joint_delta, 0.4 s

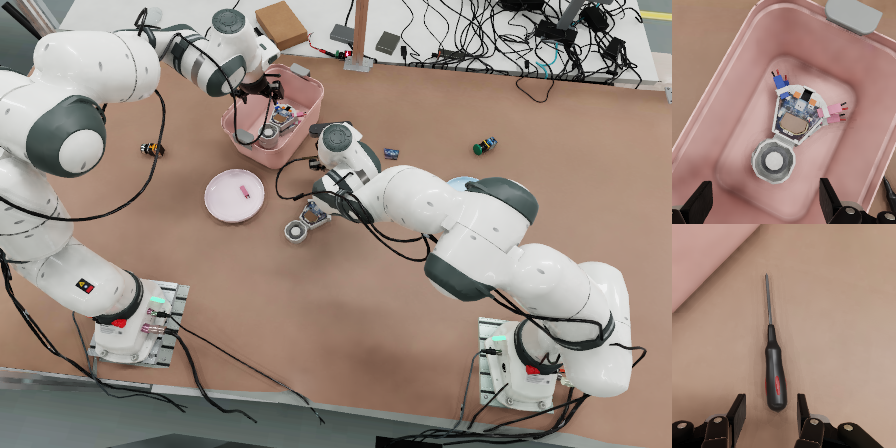R joints 82 49 -33 -97 17 154 33, 485 40 55, 36 7 -93, 22 -97 1, 45. L joints -24 15 0 -116 9 143 -35, 596 263 200, 24 1 -97, 5 -100 0, 86. Camera -184 -28 1122, 41 3 -91, 10 -99 2

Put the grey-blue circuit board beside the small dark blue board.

R522501514616568243820505 L500500500500500500500501
